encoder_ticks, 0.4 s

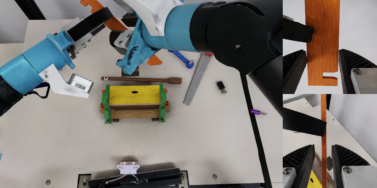R joints 31 86 -88 16 48 -31, 356 -4 302, 52 57 -64, 80 -59 13, 28. L joints -18 81 -48 56 -40 75, 377 37 301, 65 -76 -3, 39 37 -84, 52. Camera 105 -31 619, 34 -1 -94, -3 -100 0
2398,3029,1049,2230,2591,1700,28,1848,2971,1501,2689,1588,2904,52

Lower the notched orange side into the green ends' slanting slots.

2397,3040,1057,2223,2592,1701,0,1848,2971,1501,2689,1588,2904,35
